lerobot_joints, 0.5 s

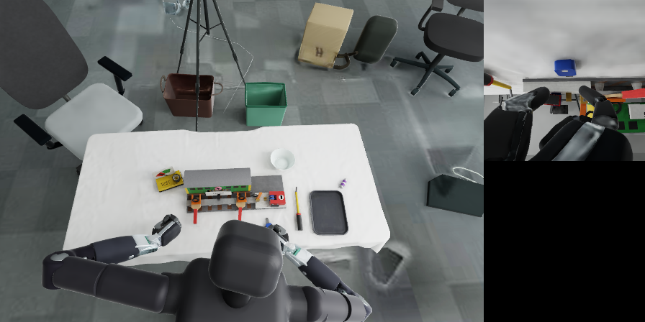R joints -9 -50 40 -119 132 -18 6, 281 -132 38, 83 13 -54, -15 99 1, 36, tips 17 12 127, 21 78 147, 6 39 86, -11 34 83, -29 33 81. L joints -19 82 -58 -127 -109 13 -23, 263 278 124, 80 23 -55, 27 -96 0, 28, tips -35 9 128, -33 69 144, -11 34 85, 6 36 82, 22 39 80. Camera -10 -12 1197, 46 2 -89, 7 -100 2
{"right_j1.pos": -9.0, "right_j2.pos": -50.4, "right_j3.pos": 39.9, "right_j4.pos": -119.2, "right_j5.pos": 131.7, "right_j6.pos": -18.4, "right_j7.pos": 5.8, "right_grip.pos": 36, "right_thumb_x.pos": 16.9, "right_thumb_y.pos": 12.4, "right_thumb_z.pos": 127.3, "right_index_x.pos": 21.1, "right_index_y.pos": 77.9, "right_index_z.pos": 147.4, "right_middle_x.pos": 5.8, "right_middle_y.pos": 38.5, "right_middle_z.pos": 86.4, "right_ring_x.pos": -11.3, "right_ring_y.pos": 34.4, "right_ring_z.pos": 82.8, "right_little_x.pos": -28.5, "right_little_y.pos": 32.6, "right_little_z.pos": 80.7, "left_j1.pos": -18.5, "left_j2.pos": 81.6, "left_j3.pos": -57.6, "left_j4.pos": -127.3, "left_j5.pos": -108.7, "left_j6.pos": 12.8, "left_j7.pos": -22.6, "left_grip.pos": 29, "left_thumb_x.pos": -34.8, "left_thumb_y.pos": 8.9, "left_thumb_z.pos": 128.5, "left_index_x.pos": -33.4, "left_index_y.pos": 69.1, "left_index_z.pos": 144.5, "left_middle_x.pos": -11.5, "left_middle_y.pos": 34.3, "left_middle_z.pos": 84.6, "left_ring_x.pos": 6.1, "left_ring_y.pos": 36.2, "left_ring_z.pos": 82.4, "left_little_x.pos": 22.0, "left_little_y.pos": 38.5, "left_little_z.pos": 79.6}

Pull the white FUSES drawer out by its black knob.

{"right_j1.pos": -2.6, "right_j2.pos": -58.2, "right_j3.pos": 28.7, "right_j4.pos": -125.5, "right_j5.pos": 124.4, "right_j6.pos": -15.5, "right_j7.pos": 12.3, "right_grip.pos": 44, "right_thumb_x.pos": 16.9, "right_thumb_y.pos": 13.1, "right_thumb_z.pos": 127.3, "right_index_x.pos": 21.1, "right_index_y.pos": 77.2, "right_index_z.pos": 147.3, "right_middle_x.pos": 5.8, "right_middle_y.pos": 38.5, "right_middle_z.pos": 86.4, "right_ring_x.pos": -11.3, "right_ring_y.pos": 34.4, "right_ring_z.pos": 82.8, "right_little_x.pos": -28.5, "right_little_y.pos": 32.6, "right_little_z.pos": 80.7, "left_j1.pos": -28.1, "left_j2.pos": 64.2, "left_j3.pos": -59.5, "left_j4.pos": -123.1, "left_j5.pos": -114.0, "left_j6.pos": 2.1, "left_j7.pos": -31.2, "left_grip.pos": 35, "left_thumb_x.pos": -34.8, "left_thumb_y.pos": 9.7, "left_thumb_z.pos": 128.5, "left_index_x.pos": -33.2, "left_index_y.pos": 68.6, "left_index_z.pos": 144.4, "left_middle_x.pos": -11.5, "left_middle_y.pos": 34.3, "left_middle_z.pos": 84.6, "left_ring_x.pos": 6.1, "left_ring_y.pos": 36.2, "left_ring_z.pos": 82.3, "left_little_x.pos": 22.0, "left_little_y.pos": 38.5, "left_little_z.pos": 79.6}
